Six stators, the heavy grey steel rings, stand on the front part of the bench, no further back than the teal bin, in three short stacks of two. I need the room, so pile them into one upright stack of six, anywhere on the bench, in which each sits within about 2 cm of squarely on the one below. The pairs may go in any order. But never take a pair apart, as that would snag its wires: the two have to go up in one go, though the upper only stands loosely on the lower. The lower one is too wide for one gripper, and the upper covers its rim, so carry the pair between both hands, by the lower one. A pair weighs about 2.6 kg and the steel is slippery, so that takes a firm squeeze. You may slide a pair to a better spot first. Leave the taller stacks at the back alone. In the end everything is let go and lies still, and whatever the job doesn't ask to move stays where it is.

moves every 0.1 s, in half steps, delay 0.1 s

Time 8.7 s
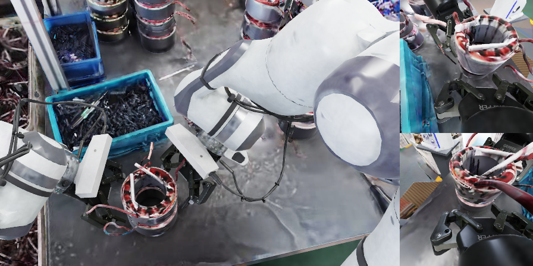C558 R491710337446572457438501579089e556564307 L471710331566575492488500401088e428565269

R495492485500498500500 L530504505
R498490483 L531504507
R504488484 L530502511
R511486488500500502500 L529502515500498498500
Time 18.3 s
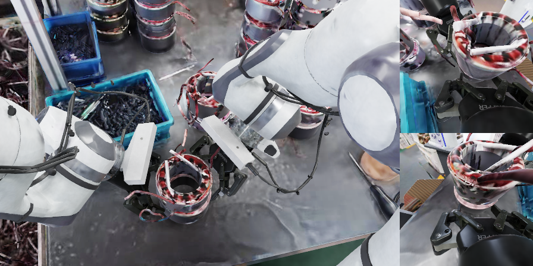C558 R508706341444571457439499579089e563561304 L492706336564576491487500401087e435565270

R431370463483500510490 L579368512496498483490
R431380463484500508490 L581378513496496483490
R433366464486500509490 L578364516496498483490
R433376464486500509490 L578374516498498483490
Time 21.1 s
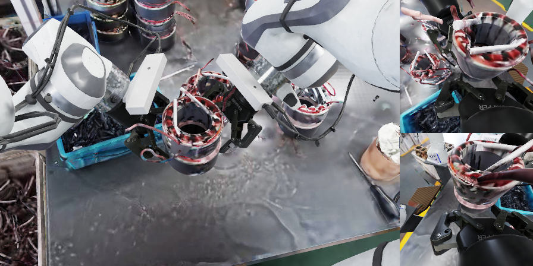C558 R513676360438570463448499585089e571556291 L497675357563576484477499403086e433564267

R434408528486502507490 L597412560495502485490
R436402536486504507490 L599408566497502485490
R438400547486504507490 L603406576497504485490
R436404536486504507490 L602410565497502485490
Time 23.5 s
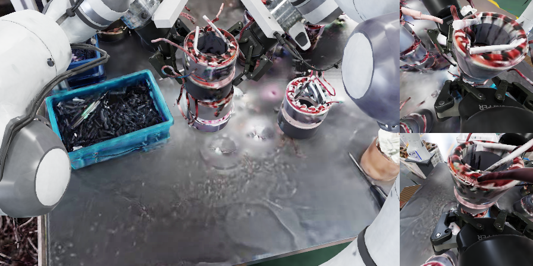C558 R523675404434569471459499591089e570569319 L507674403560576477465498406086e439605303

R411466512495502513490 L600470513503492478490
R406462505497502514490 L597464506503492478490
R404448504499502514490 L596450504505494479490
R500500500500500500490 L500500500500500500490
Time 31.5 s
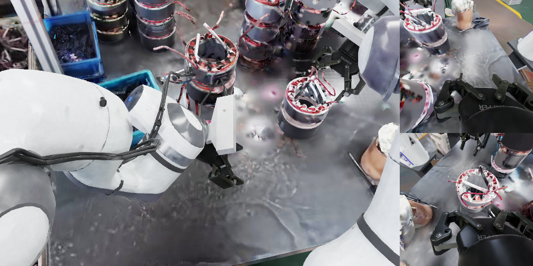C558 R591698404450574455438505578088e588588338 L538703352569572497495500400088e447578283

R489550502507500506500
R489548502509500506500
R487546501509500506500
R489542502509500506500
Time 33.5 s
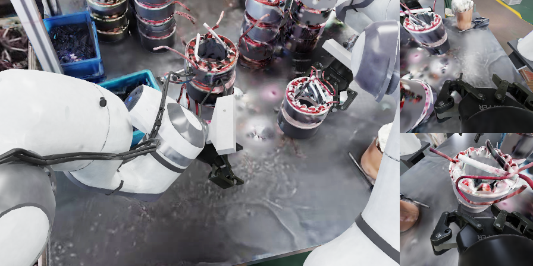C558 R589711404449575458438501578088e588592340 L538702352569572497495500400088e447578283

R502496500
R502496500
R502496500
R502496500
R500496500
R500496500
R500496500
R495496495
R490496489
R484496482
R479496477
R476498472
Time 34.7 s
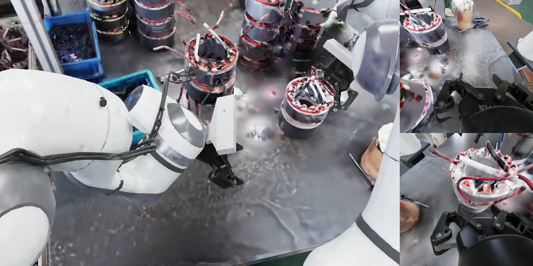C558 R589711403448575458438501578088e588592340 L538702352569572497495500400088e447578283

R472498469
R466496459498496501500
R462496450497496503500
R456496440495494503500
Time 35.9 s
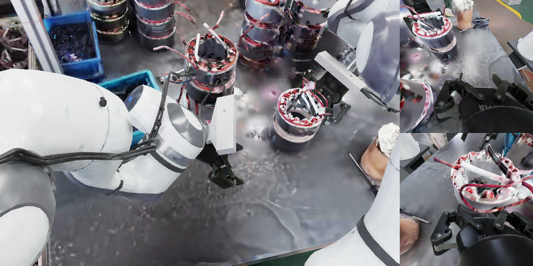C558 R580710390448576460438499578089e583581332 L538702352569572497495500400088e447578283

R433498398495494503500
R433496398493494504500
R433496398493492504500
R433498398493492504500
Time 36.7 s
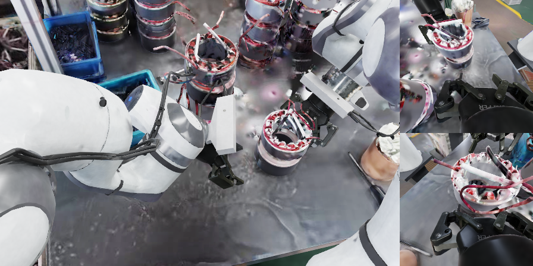C558 R568710373448574458436499577089e579572323 L538702352569572497495500400088e447578283

R438496403493494503500
R442496406493494503500
R445498411495494503500
R449498418496494501500
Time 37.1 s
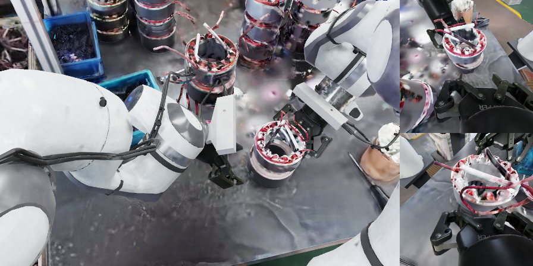C558 R562709364448574457435499576089e578568319 L538702352569572497495500400088e447578283

R454500425496494501500
R458500433496494501500
R463500438496494501500
R474500453496496501500
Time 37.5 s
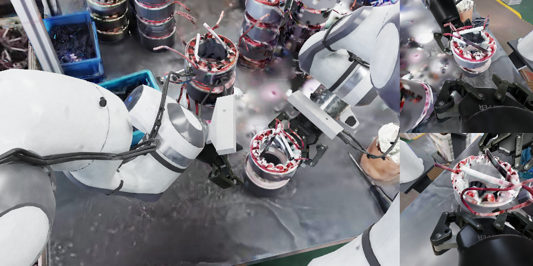C558 R559709359448574457435499576089e577566316 L538702352569572497495500400088e447578283

R483502465496494501500
R489502475494494501500
R494504480494494501500
R497504485494494501500
R503504488494494501500
R504504491494494501500
R504504491494494501500
R504504491494494501500
R504504491494494501500
R504504491494494501500
R504504491494494501500
R504504491494494501500
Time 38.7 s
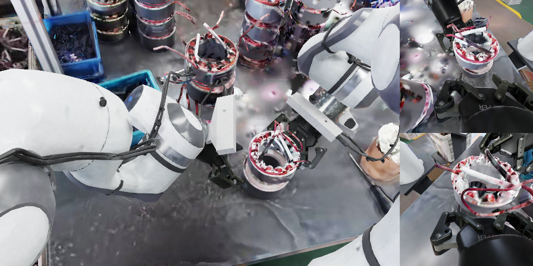C558 R559709359448573456435499576089e577566315 L538702352569572497495500400088e447578283

R504506491494494501500
R504506491
R504506491
R504506491
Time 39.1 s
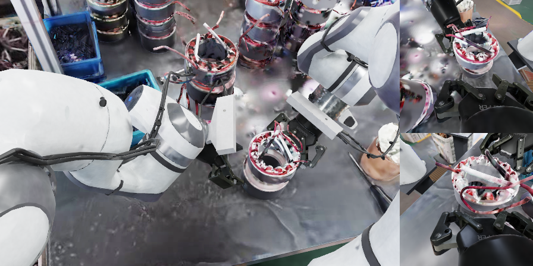C558 R559709359448572454433500575089e577567317 L538702352569572497495500400088e447578283

R504506491
R502506490
R502506490
R507508497 L502514500
R509512504 L504530501
R511518505 L508542500
R511522505 L512552503
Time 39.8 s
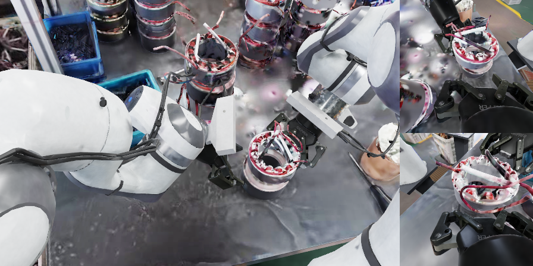C558 R559710359449572453433501574089e577568318 L538704351569572496494500400088e447578284

R509522506 L513554505
R504520507 L518548512
R504516509 L521540517
R502514509 L524532522
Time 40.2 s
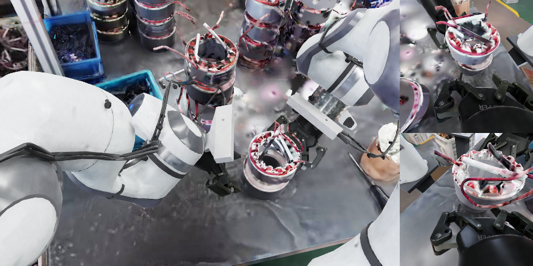C558 R560712358449571451432502574089e577569320 L537710349568573494492499400088e448581286

R500514508 L526530522
R500514508 L528530521
R498514508504504499500 L530530521
R498514508504504499500 L528524519502494499500
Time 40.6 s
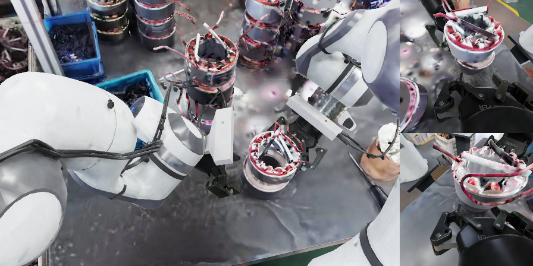C558 R560713358449571451432502573089e577570321 L537712350568573494492499400088e448583288

R498512508504504499500 L528520519502494499500
R498512508506504499500 L526514520502494499500
R498510508506504499500 L524512520502494499500
R498510508506504499500 L522512520502494499500
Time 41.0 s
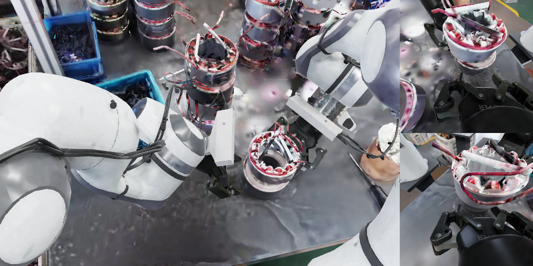C558 R560713358449571451432502573089e577570321 L538713350568573493492499400088e449584289

R498510508506504499500 L523514518502494499500
R498510508504504499500 L521512515
R498508510505504497500 L516510510
R496506509504504499500 L509506506
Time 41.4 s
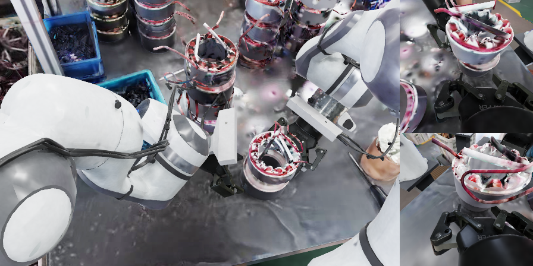C558 R561714358450571451432502573088e577570322 L541715351569573495494499400088e449585290

R494500509 L503500505
R492494508 L498496501
R494490509 L496494499
R494490507 L494494499
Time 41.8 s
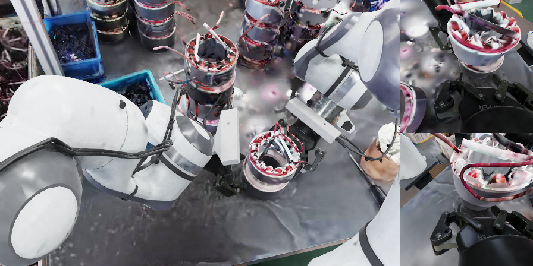C558 R560716359450572452432502574088e577571322 L542715352569572496495500400088e450587290

R497490505 L495496497
R499490504 L495496497
R499490504 L495496497
R500492502 L495496497
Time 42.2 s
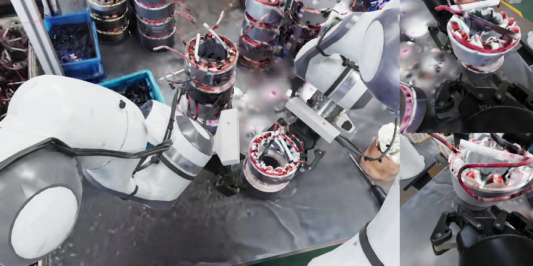C558 R560715359449572453433501574088e577571322 L542715352569572496494500400088e450587290

R498494500 L495496497
R499496498 L495496497
R499500496 L497496495
R499500496 L497496495
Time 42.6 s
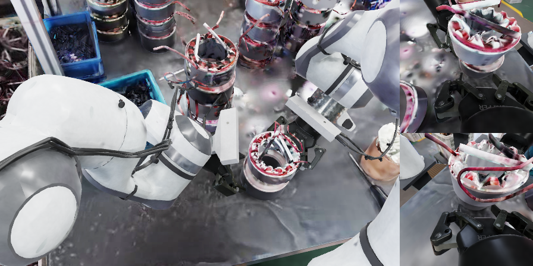C558 R560714360449572453433501574088e577570321 L541715353569572496495500400088e450587290

L499496494
L497496493
L497498493
L497500495
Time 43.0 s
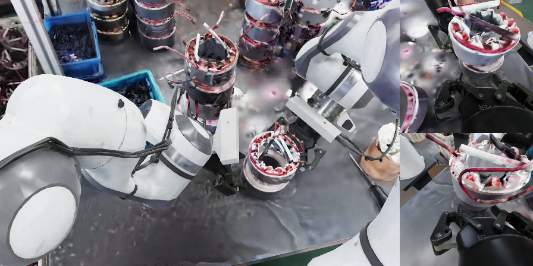C558 R560714359449572453433501574088e577570321 L541715352569572496495500400088e450586290

L497500495
hold
hold
hold
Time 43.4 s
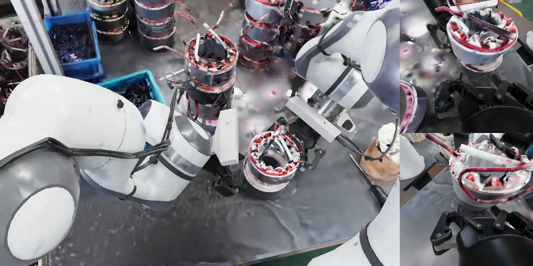C558 R560714359449572453433501574088e577570321 L541715352569572496494500400088e450586290

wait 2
R497500495 L506500499
R494500490 L511500496
R492500484 L516500493
R488500481 L520500494
R486498482 L521500499
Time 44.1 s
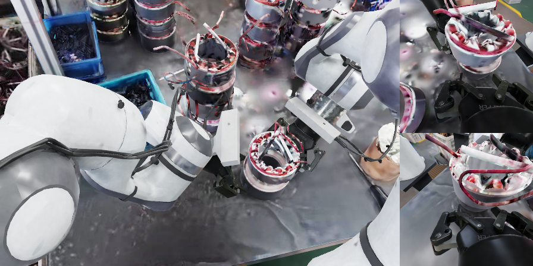C558 R559714358449572453433501574088e577570321 L542714351569572495494500400088e450586290

R483498484 L520500503
R478496480500500502500 L525498506500498498500
R474496480 L531496507
R472496477498498501500 L535496508
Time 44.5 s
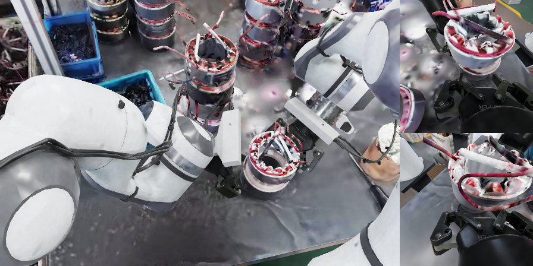C558 R559714358448572454434500575088e577569320 L542714351569572496494500400088e450586290

R467496474495498503500 L540494512
R463496473495498503500 L544492512501498496500
R459494472495498505500 L546492513
R467496476495498503500 L539496509
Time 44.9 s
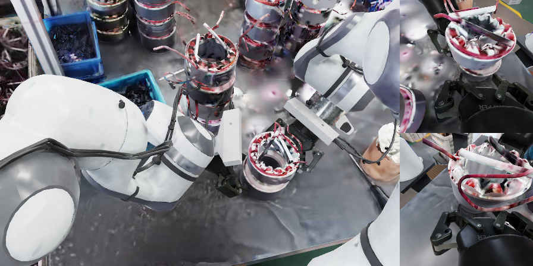C558 R558714358448572454434500575089e577569320 L543713351570572496494500400088e450586290

R474498480 L532500505
R482498481 L524504504500500500500
R485500484498498501500 L520506501
R491500486 L515508499
R493500486 L515508499
R493500486 L515508499
R493500486 L515508499
R493500486 L515508499
R493500486 L515508499
R493500486 L515508499
R493500486 L515508499
R493500486 L515506499
R493500486 L515508499
R493500486 L515508499
R493500486 L515506499
R493500486 L515506499
R493500486 L515506499
R493500486 L515508499
R487496487498498500492 L514500503500500500492
R480492489498498500492 L515494506500500500492
R475492486496498501492 L521492507500500500492
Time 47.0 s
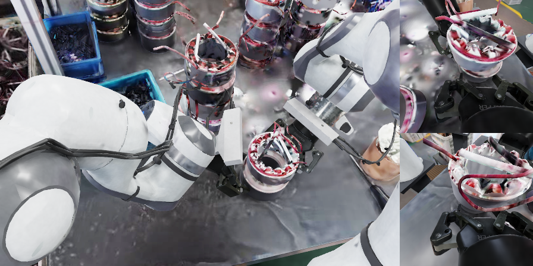C558 R558714358448572454434500575089e577569320 L543713351570572496494500400088e450586290

R469490483 L525490508
R444480468493498504490 L548476513499498496490
R418472456490500508490 L574464519500498492490
R416470456488500507490 L575464520500498492490
R409458450488500509490 L581450521498498489490
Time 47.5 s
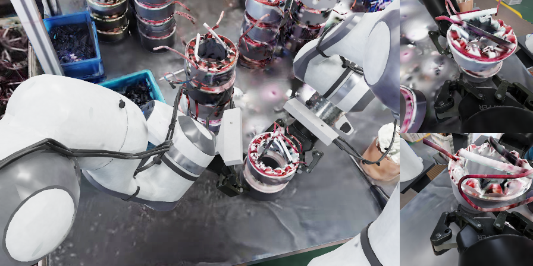C558 R558714358448573455434500575089e577569319 L543713351570572496494500400088e450586290

R400444444485500513490 L587436522498498489490
R404430445483500512490 L586422520499498487490
R408418444482500514490 L582410519497498487490
R410408446482500514490 L578402518497498487490
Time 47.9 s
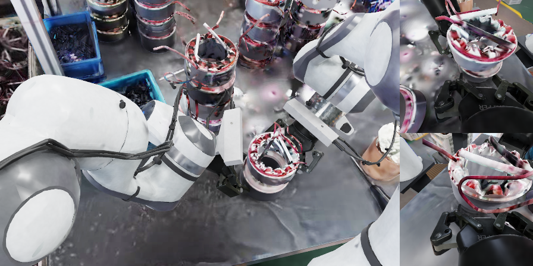C558 R558714357449573455434500575088e577568318 L543713351570572496494500400088e450585289

R413400449482500514490 L575394520497498487490
R415394451482498514490 L575386522497498487490
R416388454482498514490 L577382524497498487490
R416380454480498514490 L577374522497496487490
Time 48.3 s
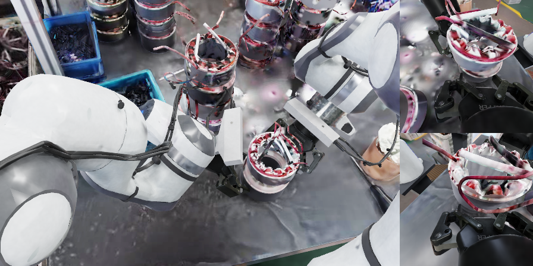C558 R558711357448573456435499576088e577566316 L543710351570572496494501400088e450583288

R418390454480498514490 L577382522495496486490
R418386454480498514490 L577378522494496488490
R417376458480498514490 L575368522494496488490
R417386458480498514490 L577378522494498488490
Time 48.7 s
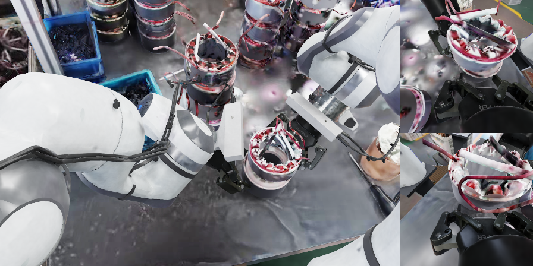C558 R558706357448573456434499575088e577564312 L543705351570572496494501400088e449580285

R418376462480498514490 L575368522496496489490
R419388460480498514490 L575380522496496489490
R415374468480496514490 L572368527496496489490
R417386468480496514490 L572380527496496489490
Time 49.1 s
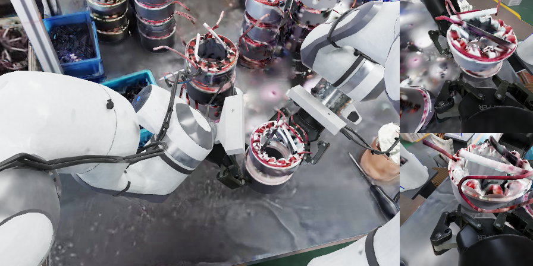C558 R557700357448573455434499575088e577562308 L542699351569572497494501400088e448577282

R413370476481496512490 L568364532497494487490
R415382476481496512490 L569376531497494487490
R409364485481494512490 L563358539496494489490
R410378481481494512490 L563372537496494489490
